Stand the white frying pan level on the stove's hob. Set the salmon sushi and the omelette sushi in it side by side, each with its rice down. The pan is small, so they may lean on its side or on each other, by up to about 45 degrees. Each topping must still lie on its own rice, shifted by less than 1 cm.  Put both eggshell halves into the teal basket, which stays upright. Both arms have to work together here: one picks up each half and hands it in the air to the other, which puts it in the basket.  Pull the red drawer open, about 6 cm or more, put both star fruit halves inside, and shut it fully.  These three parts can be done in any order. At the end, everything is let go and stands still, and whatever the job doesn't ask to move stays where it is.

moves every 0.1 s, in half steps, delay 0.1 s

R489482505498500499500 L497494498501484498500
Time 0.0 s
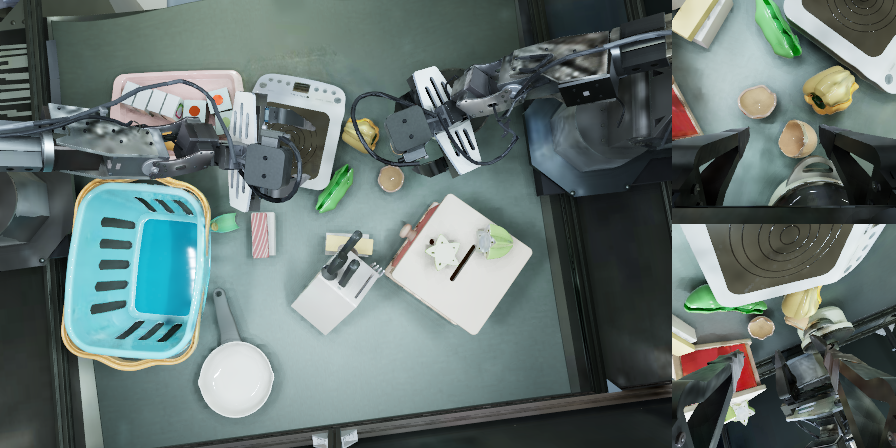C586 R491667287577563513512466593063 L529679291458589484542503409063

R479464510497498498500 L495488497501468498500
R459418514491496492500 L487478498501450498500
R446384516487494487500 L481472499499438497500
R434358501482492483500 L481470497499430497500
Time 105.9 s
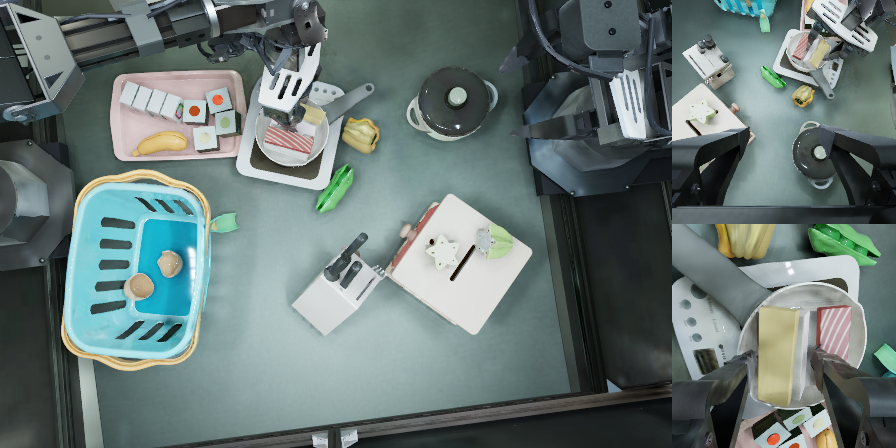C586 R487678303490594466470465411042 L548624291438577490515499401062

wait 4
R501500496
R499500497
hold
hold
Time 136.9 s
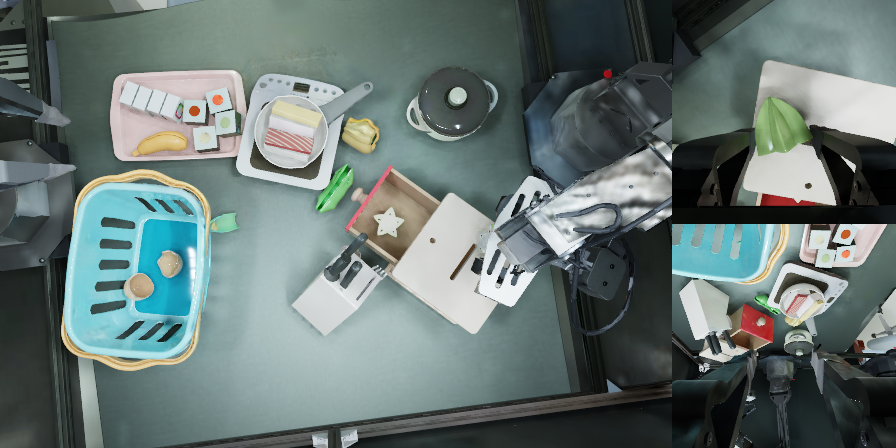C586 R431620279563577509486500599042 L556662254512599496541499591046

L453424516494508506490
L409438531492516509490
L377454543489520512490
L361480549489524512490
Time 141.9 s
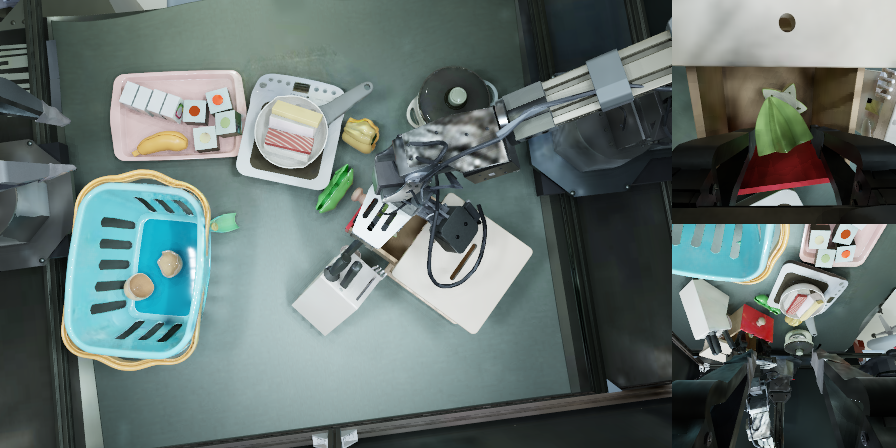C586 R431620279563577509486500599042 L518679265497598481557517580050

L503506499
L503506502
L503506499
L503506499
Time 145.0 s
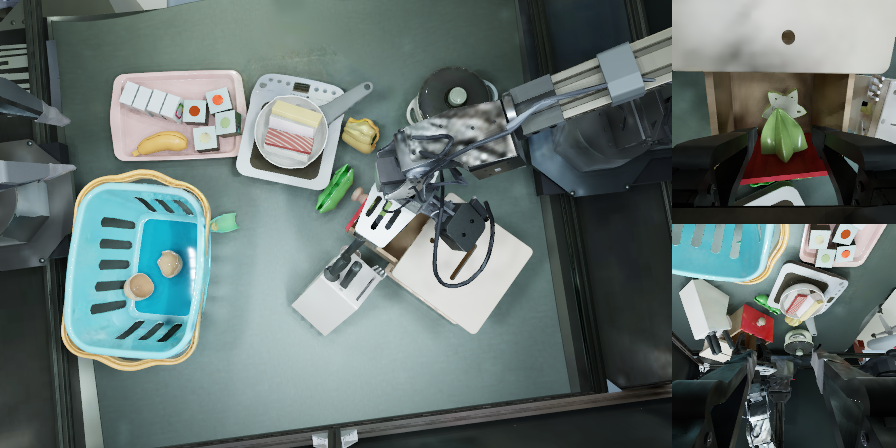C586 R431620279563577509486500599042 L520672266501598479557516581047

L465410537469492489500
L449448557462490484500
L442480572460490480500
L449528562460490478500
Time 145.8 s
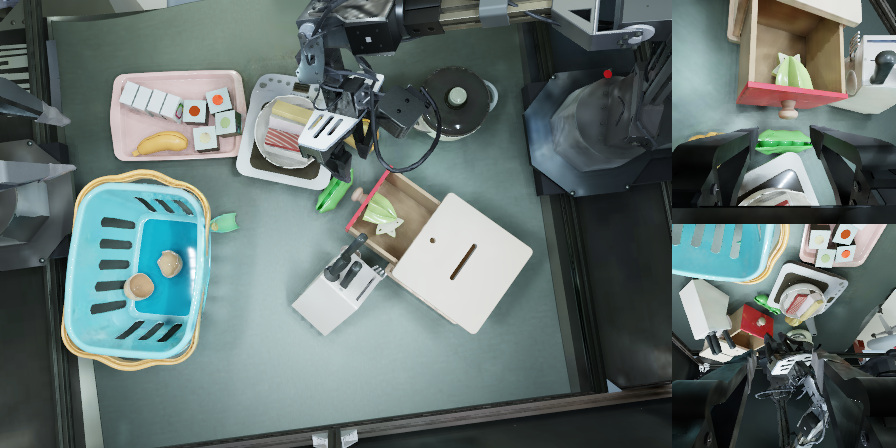C586 R431620279563577509486500599042 L508672281525578443553539576046

L510546461492498497500
L536526447
L559516438
L568502438
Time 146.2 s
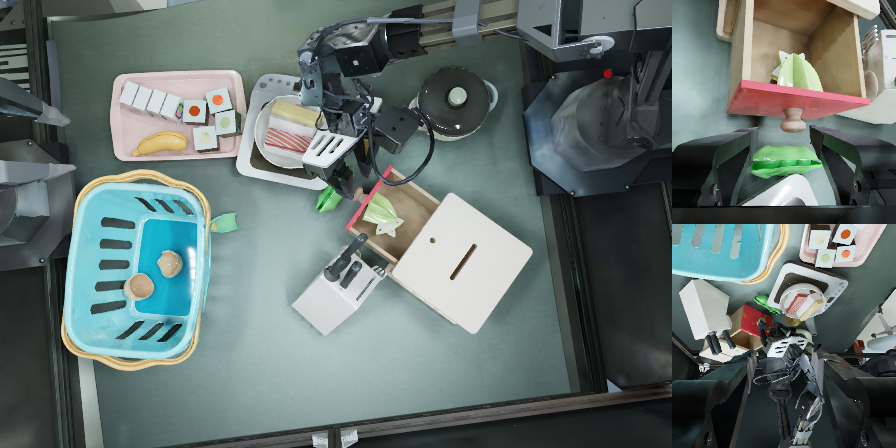C586 R431620279563577509486500599042 L511681275527574439554541574046

L570494439
L571496437
L572496440
L561496449
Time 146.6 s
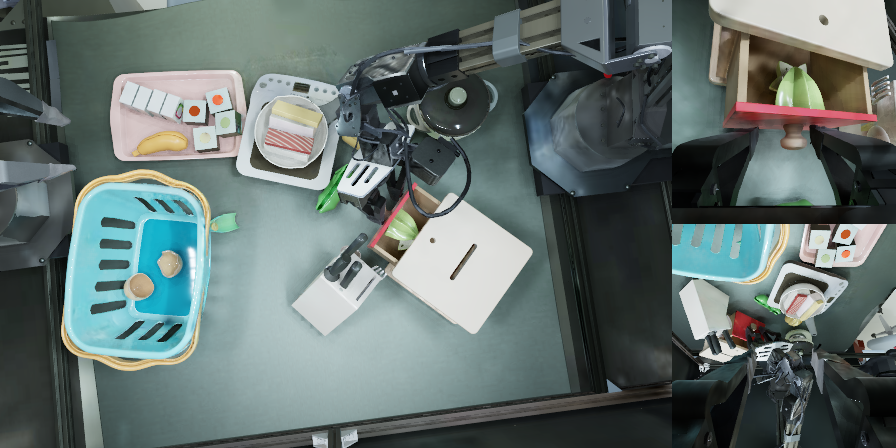C586 R431620279563577509486500599042 L523682266527575439554541574046

L550494459
L540494466
L535494470
L523494480
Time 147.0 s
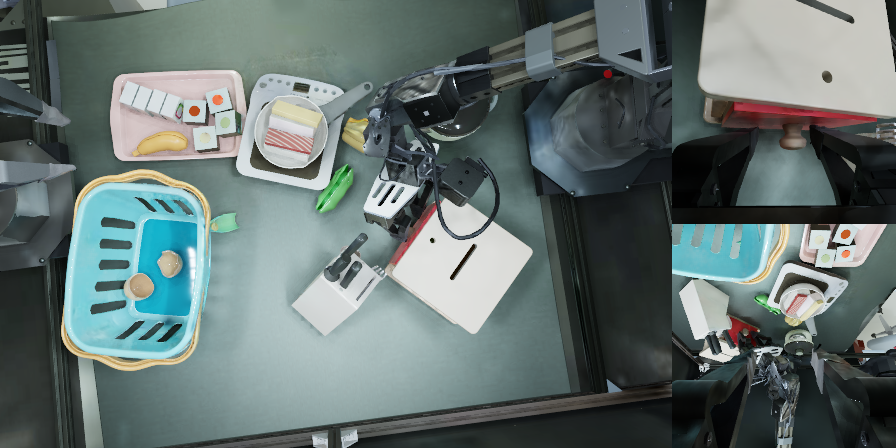C586 R431620279563577509486500599042 L531682260527575439554541574046

L514494486
L512496489
L512494489
L509496490
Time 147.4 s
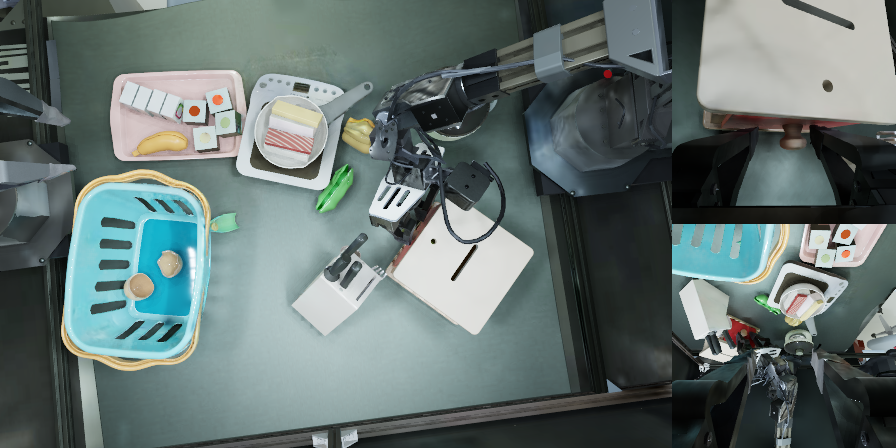C586 R431620279563577509486500599042 L532682259526575439554541574046

L511494488
L511494488
L511494488
L511494488
L509494490
L509494490
L511494488
L509496490
L509496490
L509494490
L509494490
L509494490
L509494490
L509494490
L509496490
L507498493
L506500494
L502498497
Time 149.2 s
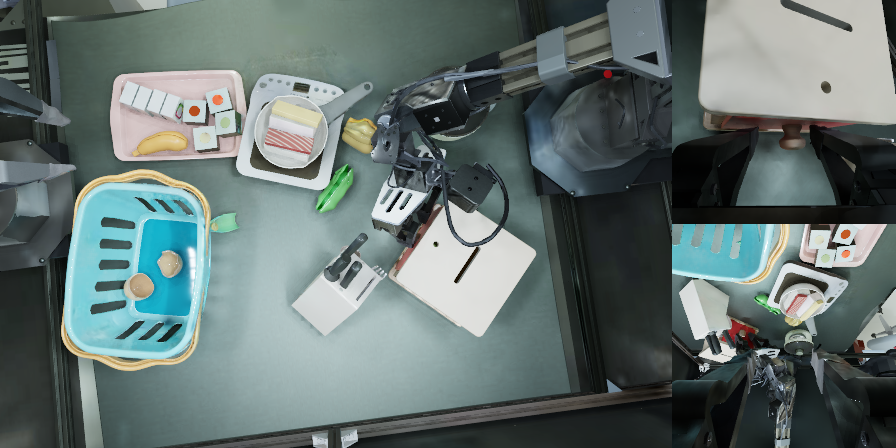C586 R431620279563577509486500599042 L532681258527575439553542574046

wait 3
L497484512
L490468525501500498500
L488440543517526490500
L489422555533552483500
L495418554539570485500
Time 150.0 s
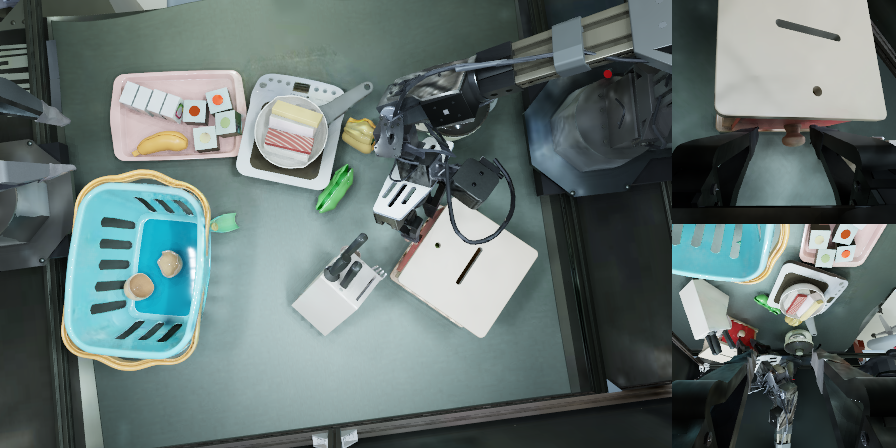C586 R431620279563577509486500599042 L534675261527577442560533572046

L503424553539576488500
L509434547536580490500
L512442547532580492500
L513446542525582495500
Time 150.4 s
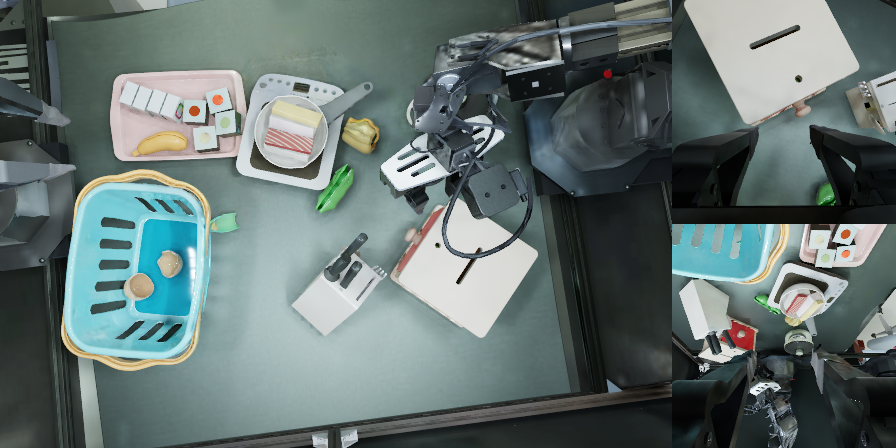C586 R431620279563577509486500599042 L536661269510588453591512541046

L512450539520584499500
L510452538513586502500
L508452539509586504500
L509452537503586507500
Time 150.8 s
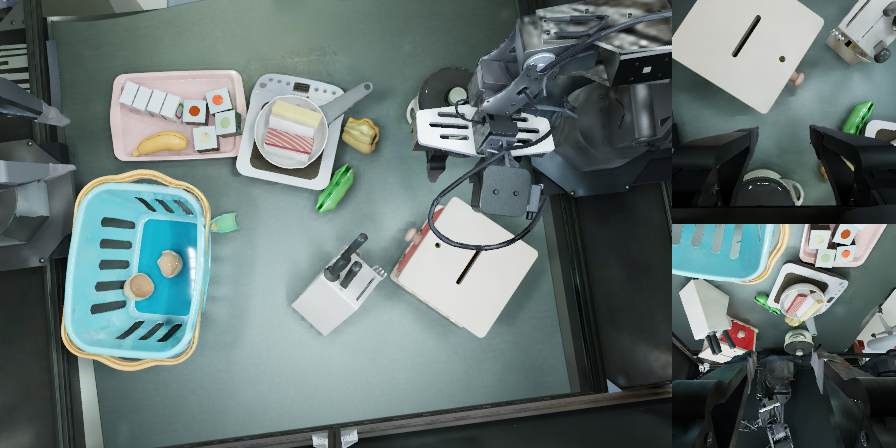C586 R431620279563577509486500599042 L540651275489592464599507490046

L507452536501586510500
L509452537495584511500
L506448538491584513500
L506448541484582516500
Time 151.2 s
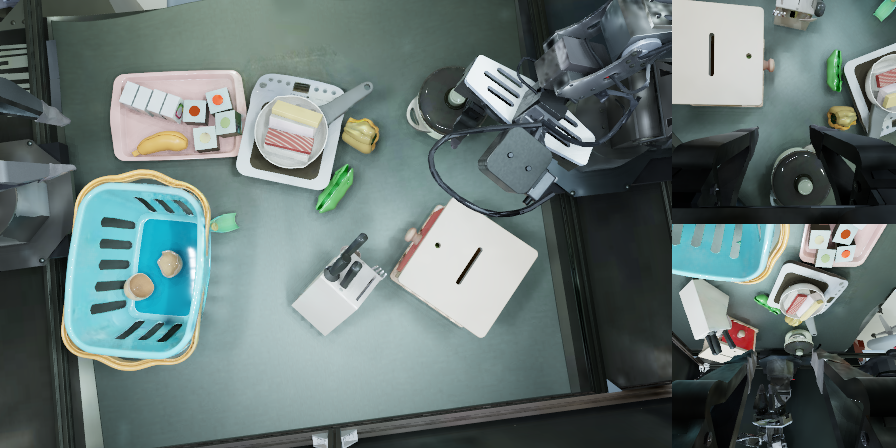C586 R431620279563577509486500599042 L544641281468591474579510439046

L505446539482582519500
L506444541477578520500
L506442541475572522500
L503450536481556518500
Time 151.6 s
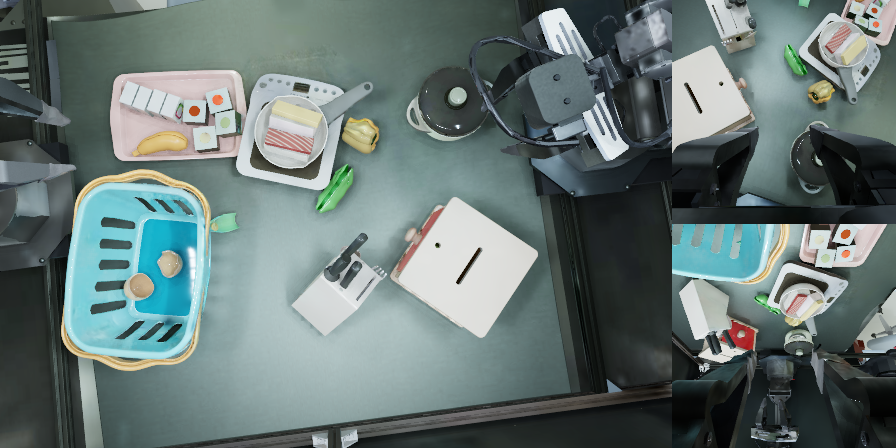C586 R431620279563577509486500599042 L548631286448584483538506408046

L497460529486542514500
L492476519493524507500
L488486511498512503500
L486490507
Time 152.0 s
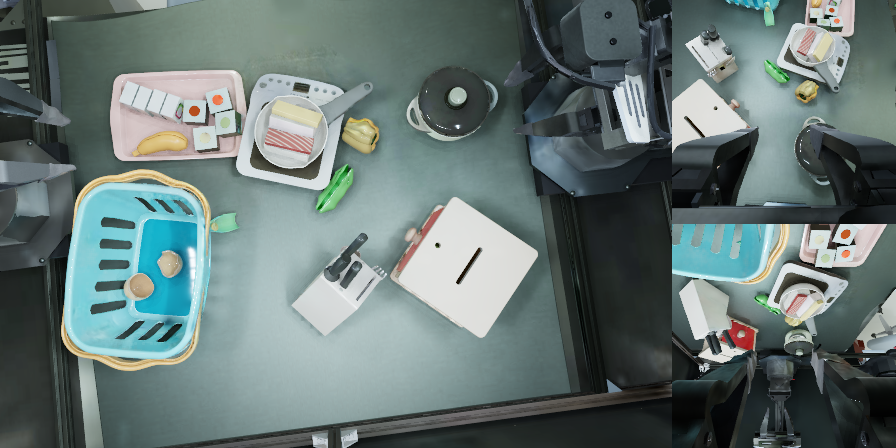C586 R431620279563577509486500599042 L550626290439579489517499401046

L484490506
L482490505
L482490505
L482490505
L483490503
L484490506
L482490505
L482490505
L482490505
L483490503
L483490503
L482490505
L482490505
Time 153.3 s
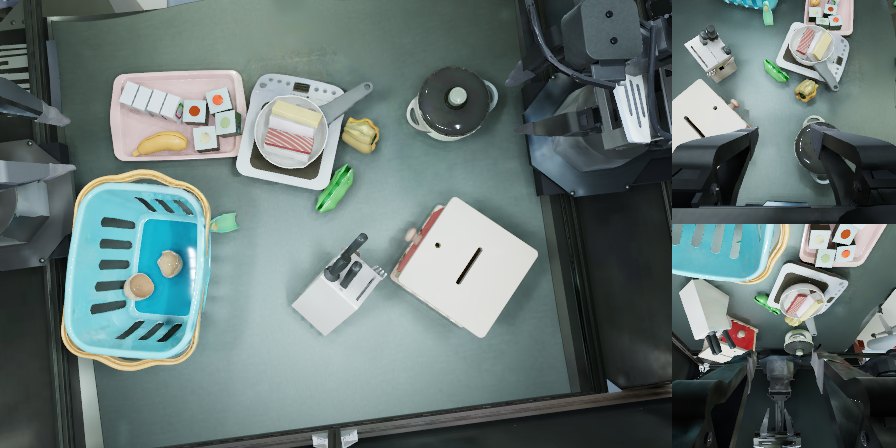C586 R431620279563577509486500599042 L550626290439579489516499401046

L484490506
L482488505
L481490507
L482490505
L482490505
L484490506
L482488505
L482490505
L482490505
L482490505
L482490505
L485494504
L491496503
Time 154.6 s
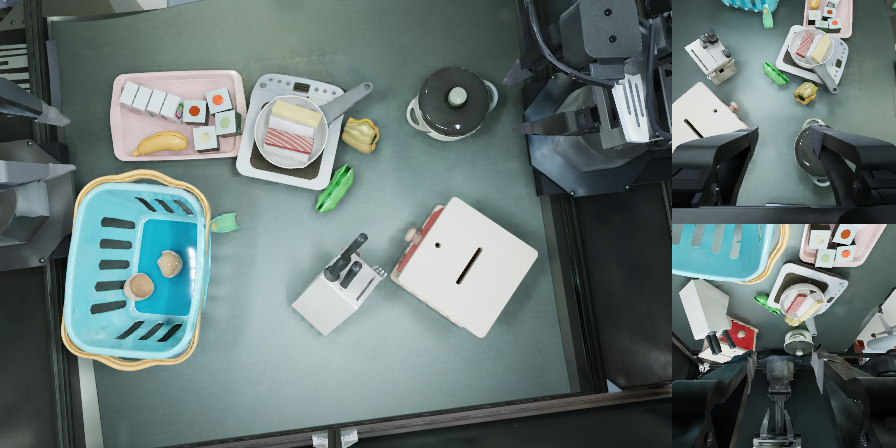C586 R431620279563577509486500599042 L549625290439578489516499401046

L492498504
L492496504
L492498504
L492498504
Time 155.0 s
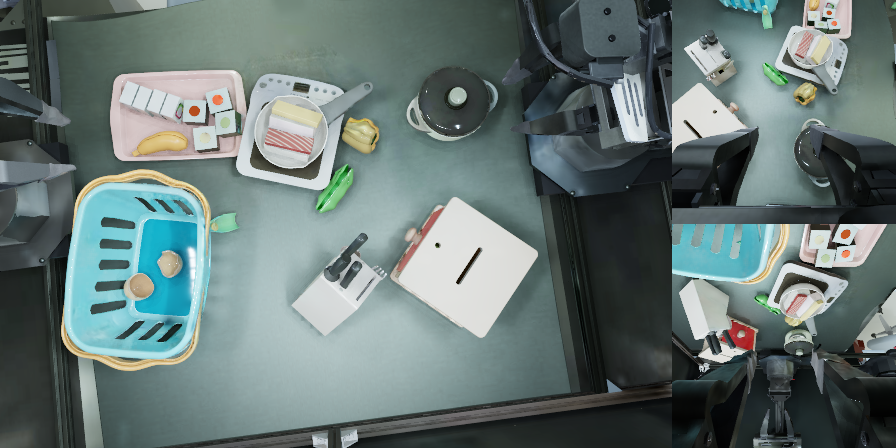C586 R431620279563577509486500599042 L549625290439578490516499401046

L493496503
L492496504
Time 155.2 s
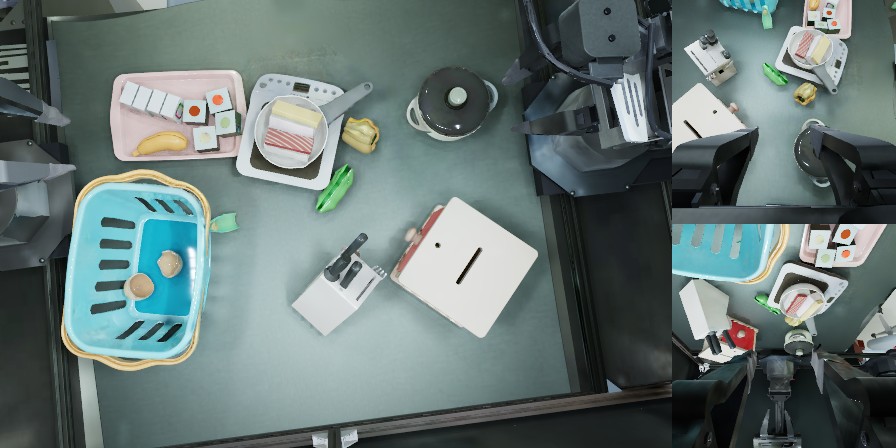C586 R431620279563577509486500599042 L549625290439578490516499401046

done
